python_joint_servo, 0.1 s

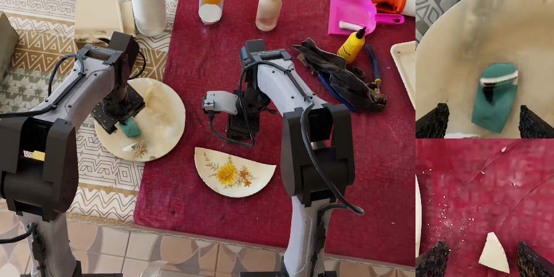R joints 10 123 90 -62 -16 -75, 365 -119 19, -15 26 -95, 98 -9 -18, 56. L joints -14 118 89 -61 -1 -58, 377 143 42, 0 3 -100, 69 -73 -2, 58. Camera -10 -9 903, 37 -5 -93, -1 -100 5
right.servo_j([0.167, 2.154, 1.568, -1.084, -0.286, -1.311])
right.gripper.move(0.056)
left.servo_j([-0.237, 2.065, 1.550, -1.057, -0.025, -1.004])
left.gripper.move(0.058)

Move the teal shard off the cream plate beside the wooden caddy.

right.gripper.move(0.057)
left.servo_j([-0.256, 2.091, 1.586, -1.069, -0.027, -0.941])
left.gripper.move(0.057)
